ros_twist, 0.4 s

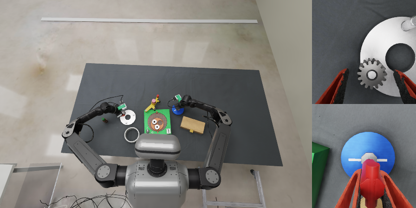R 505 -178 76, 18 6 -98, 41 -91 2, 22. L 458 316 46, 18 -30 -94, -87 -49 -1, 60. Camera 78 5 1225, 37 1 -93, 3 -100 0

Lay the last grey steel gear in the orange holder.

right_twist: {linear: {x: 0.000, y: 0.000, z: 0.000}, angular: {x: 0.00, y: 0.00, z: 0.00}}
right_gripper: {position: 0.001}
left_twist: {linear: {x: 0.000, y: 0.002, z: -0.024}, angular: {x: 0.01, y: 0.01, z: -0.01}}
left_gripper: {position: 0.021}
